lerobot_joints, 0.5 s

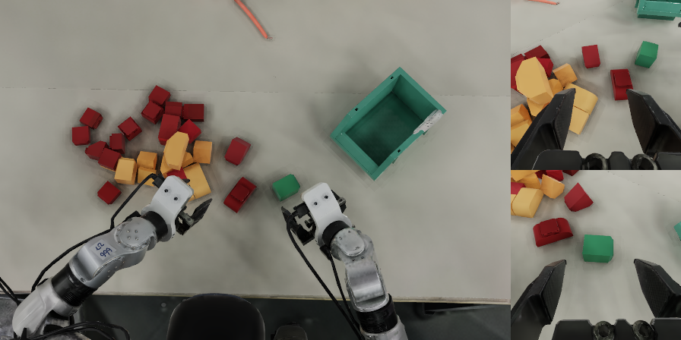R joints -26 -33 0 -29 26 69 23, 314 -113 68, 64 46 -61, 58 -82 -1, 67. L joints -39 57 -23 -27 -71 50 14, 317 72 100, 64 -52 -57, -63 -77 0, 49. Camera 45 -40 1227, 27 1 -96, 3 -100 0
{"right_j1.pos": -25.6, "right_j2.pos": -33.1, "right_j3.pos": 0.0, "right_j4.pos": -29.3, "right_j5.pos": 25.8, "right_j6.pos": 69.2, "right_j7.pos": 22.6, "right_grip.pos": 81, "left_j1.pos": -39.4, "left_j2.pos": 57.0, "left_j3.pos": -23.1, "left_j4.pos": -26.9, "left_j5.pos": -71.0, "left_j6.pos": 49.7, "left_j7.pos": 13.9, "left_grip.pos": 59}

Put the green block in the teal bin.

{"right_j1.pos": -31.9, "right_j2.pos": -31.4, "right_j3.pos": 1.3, "right_j4.pos": -27.2, "right_j5.pos": 25.9, "right_j6.pos": 76.8, "right_j7.pos": 19.5, "right_grip.pos": 81, "left_j1.pos": -29.8, "left_j2.pos": 59.0, "left_j3.pos": -15.9, "left_j4.pos": -29.0, "left_j5.pos": -67.2, "left_j6.pos": 45.1, "left_j7.pos": 10.0, "left_grip.pos": 61}
